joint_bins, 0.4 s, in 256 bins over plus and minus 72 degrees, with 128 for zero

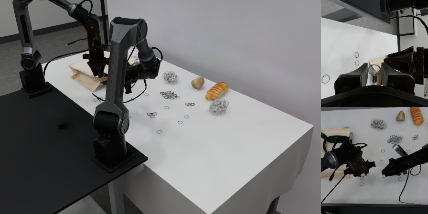R joints 21 118 -55 83 64 -42, 223 32 159, -26 85 -45, 7 48 87, 21. L joints -37 95 -54 3 55 -56, 223 147 146, -1 0 -100, -31 95 0, 21. Camera -383 -967 727, 56 64 -52, 75 -66 0

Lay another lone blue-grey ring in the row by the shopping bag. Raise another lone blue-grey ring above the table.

136 132 126 135 124 127 29 128 128 128 128 128 128 36
